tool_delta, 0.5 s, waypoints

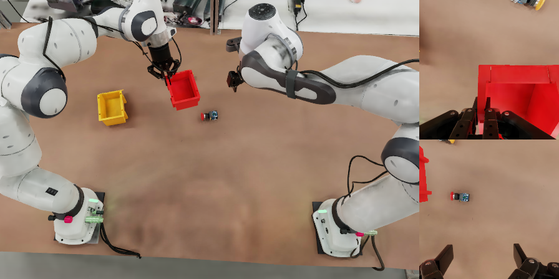R 136 878 587, 0 100 1, 96 -1 29, 86. L -171 985 683, 11 93 -35, 96 -1 29, 11. Camera 1200, 0 92 39, 100 0 0

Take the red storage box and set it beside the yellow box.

R483529498501500500501 L579385494504500508489
